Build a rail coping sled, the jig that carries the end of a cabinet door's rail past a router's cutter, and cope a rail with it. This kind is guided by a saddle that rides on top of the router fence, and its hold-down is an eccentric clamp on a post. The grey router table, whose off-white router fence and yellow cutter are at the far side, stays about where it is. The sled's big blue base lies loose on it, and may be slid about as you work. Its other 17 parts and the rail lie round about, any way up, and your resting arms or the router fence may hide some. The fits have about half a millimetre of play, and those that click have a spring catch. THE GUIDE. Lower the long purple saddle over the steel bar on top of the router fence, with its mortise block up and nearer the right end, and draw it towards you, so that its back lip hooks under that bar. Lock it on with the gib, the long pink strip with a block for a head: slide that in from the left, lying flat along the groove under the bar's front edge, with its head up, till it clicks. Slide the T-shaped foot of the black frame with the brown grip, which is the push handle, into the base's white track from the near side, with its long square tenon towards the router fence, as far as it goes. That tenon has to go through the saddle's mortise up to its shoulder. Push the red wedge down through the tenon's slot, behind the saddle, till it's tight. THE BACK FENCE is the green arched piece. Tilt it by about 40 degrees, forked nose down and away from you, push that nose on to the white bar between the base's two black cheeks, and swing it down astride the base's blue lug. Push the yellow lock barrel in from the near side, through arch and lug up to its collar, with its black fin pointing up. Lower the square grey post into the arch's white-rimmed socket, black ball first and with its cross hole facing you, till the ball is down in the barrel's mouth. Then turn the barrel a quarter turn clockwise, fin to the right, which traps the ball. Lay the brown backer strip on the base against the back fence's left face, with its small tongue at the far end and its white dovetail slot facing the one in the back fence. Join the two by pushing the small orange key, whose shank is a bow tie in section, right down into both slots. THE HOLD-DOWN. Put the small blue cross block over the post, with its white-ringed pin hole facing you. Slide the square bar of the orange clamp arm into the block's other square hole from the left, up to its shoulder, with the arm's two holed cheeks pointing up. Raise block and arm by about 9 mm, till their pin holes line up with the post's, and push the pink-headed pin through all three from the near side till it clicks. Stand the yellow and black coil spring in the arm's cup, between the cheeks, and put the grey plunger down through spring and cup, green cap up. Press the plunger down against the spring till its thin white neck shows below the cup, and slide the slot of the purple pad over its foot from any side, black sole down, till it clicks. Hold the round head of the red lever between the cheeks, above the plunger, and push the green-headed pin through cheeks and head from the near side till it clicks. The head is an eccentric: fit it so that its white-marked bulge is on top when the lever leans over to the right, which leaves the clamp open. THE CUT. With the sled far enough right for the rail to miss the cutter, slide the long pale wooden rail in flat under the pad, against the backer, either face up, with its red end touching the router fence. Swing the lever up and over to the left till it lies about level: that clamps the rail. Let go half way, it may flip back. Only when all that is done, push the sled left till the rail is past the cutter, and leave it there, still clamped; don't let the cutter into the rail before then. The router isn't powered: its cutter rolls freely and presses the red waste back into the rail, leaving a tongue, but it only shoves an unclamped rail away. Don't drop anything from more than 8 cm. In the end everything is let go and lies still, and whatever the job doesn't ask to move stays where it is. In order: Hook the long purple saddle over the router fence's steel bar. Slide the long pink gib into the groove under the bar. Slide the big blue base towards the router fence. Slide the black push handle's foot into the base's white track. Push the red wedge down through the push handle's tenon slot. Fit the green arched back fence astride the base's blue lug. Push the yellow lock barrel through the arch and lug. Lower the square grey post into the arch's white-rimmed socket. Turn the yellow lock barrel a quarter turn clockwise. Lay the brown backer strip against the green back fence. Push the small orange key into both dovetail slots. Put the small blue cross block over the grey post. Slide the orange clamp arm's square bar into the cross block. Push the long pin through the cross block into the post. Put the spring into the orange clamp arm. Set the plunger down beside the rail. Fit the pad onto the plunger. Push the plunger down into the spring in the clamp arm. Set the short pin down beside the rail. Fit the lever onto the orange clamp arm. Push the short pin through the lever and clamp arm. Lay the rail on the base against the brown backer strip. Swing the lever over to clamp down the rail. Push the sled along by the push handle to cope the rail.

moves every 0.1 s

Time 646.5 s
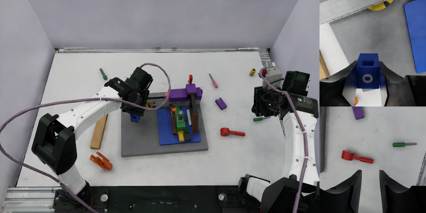C558 R589690363487577563598501519028 L476712370507590542596505474032

L515514499508507494490
L514511500508506494490
L512509499507506494490
L510510499505505495490
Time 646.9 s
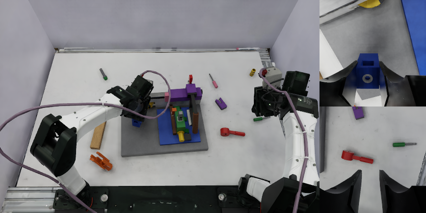C558 R589690363487577563598501519028 L478718369510589544595504470032

L511508501505504495490
L510508501505503495490
L509506500505503496490
L508506499504503496490
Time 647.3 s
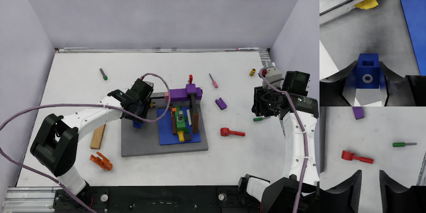C558 R589690363487577563598501519028 L478721369512588545595503469032

L508505500504502496490
L507507500503502497490
L507506500503502497490
L507507499503502497490
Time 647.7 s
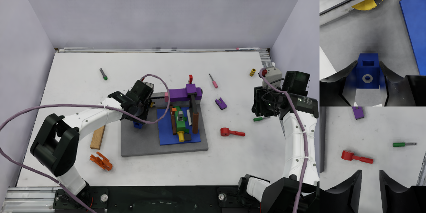C558 R589690363487577563598501519028 L479722369513588546595502469032

L506509499502502497490
L506508498502502498490
L506505499502502498490
L506504499502502498490
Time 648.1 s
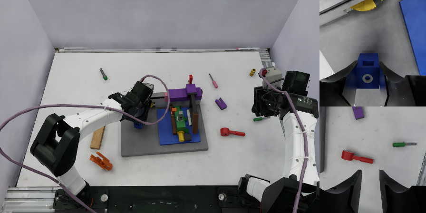C558 R589690363487577563598501519028 L479723370514587547595502468032

L505504498
L505504498
L505505497
L505505497
L505505497
L505504497
L505505497
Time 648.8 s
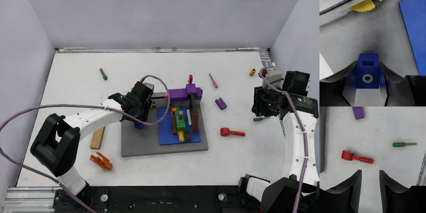C558 R589690363487577563598501519028 L479724369514587547595502468032

L504503498
L504502499
L503501499
L503501499
L503502499
L503502499
L503502499
L503502499
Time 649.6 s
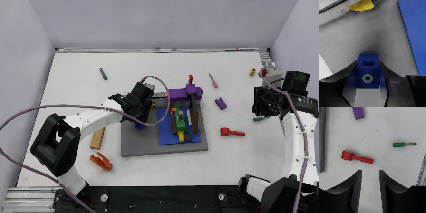C558 R589690363487577563598501519028 L479724369514587547595502468032

L503502499
L503501499
L503501499
L503501498
L502501498
L502501498
L502500499
L502503499
L503506499
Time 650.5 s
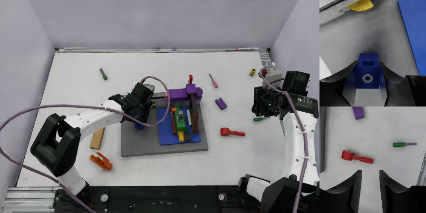C558 R589690363487577563598501519028 L479724369515587547595502468032

L502506499
L502508499
L503509500
L503509500
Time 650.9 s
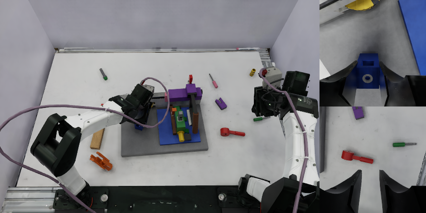C558 R589690363487577563598501519028 L479726369515587548595501468032

L503507500
L503507499
L502507499
L502507498
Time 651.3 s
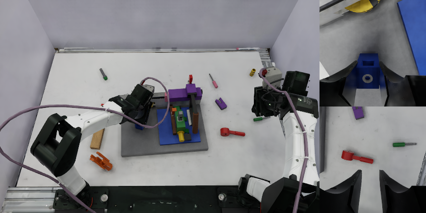C558 R589690363487577563598501519028 L480726370516586548595501468032

L501507498
L501507498
L501507498
L501507498
L501507498
L501507498
L501507498
L500500500500500500490
hold
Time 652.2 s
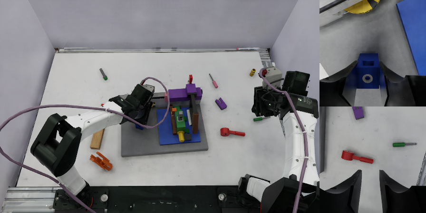C558 R589690363487577563598501519028 L480726370516586549594501467032

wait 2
R497499503499497498500 L501497503501500499490
R495497506498494496500 L502493505503500498490
R489495511497489493500 L503493505503500499524
R485494514496485490500 L503493505503500499524
R481495515494481488537 L502494504502500499522
